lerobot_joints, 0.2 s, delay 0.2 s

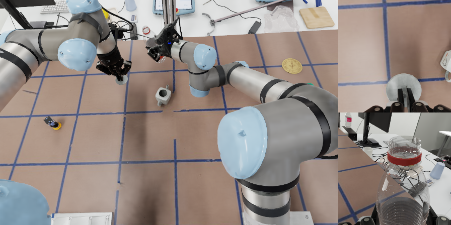R joints 104 -44 82 -193 -61 -28, 788 83 211, 65 66 -38, 76 -61 22, 61. L joints -93 -110 -86 -75 90 -1, 613 207 212, 0 0 -100, -5 -100 0, 8. Camera 179 -16 810, 41 4 -91, -1 -100 -5
{"right_j1.pos": 103.6, "right_j2.pos": -43.7, "right_j3.pos": 82.5, "right_j4.pos": -193.2, "right_j5.pos": -60.9, "right_j6.pos": -27.7, "right_grip.pos": 69, "left_j1.pos": -93.3, "left_j2.pos": -109.8, "left_j3.pos": -85.7, "left_j4.pos": -74.9, "left_j5.pos": 89.9, "left_j6.pos": -0.8, "left_grip.pos": 10}

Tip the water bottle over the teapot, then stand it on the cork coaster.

{"right_j1.pos": 103.6, "right_j2.pos": -44.1, "right_j3.pos": 82.8, "right_j4.pos": -193.0, "right_j5.pos": -61.1, "right_j6.pos": -28.8, "right_grip.pos": 69, "left_j1.pos": -93.3, "left_j2.pos": -109.8, "left_j3.pos": -85.7, "left_j4.pos": -74.9, "left_j5.pos": 89.9, "left_j6.pos": -0.8, "left_grip.pos": 0}
